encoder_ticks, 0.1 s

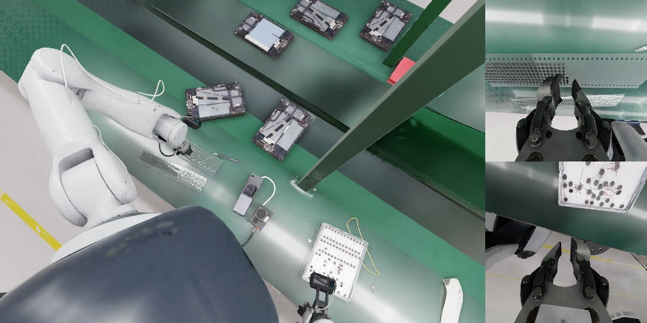R joints 54 -56 -92 -131 23 12 11, 271 -272 122, 13 11 -98, 64 -77 0, 17. L joints 86 -1 -39 -114 -26 35 -21, 171 421 20, 0 0 -100, 44 -90 0, 17. Camera 199 14 1029, 14 24 -96, 85 -52 0
2664,1411,1001,558,2305,2181,2169,17,3026,2042,1603,746,1747,2445,1813,17

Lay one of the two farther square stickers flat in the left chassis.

2664,1411,1001,558,2305,2181,2169,17,3025,2025,1602,754,1751,2464,1810,16
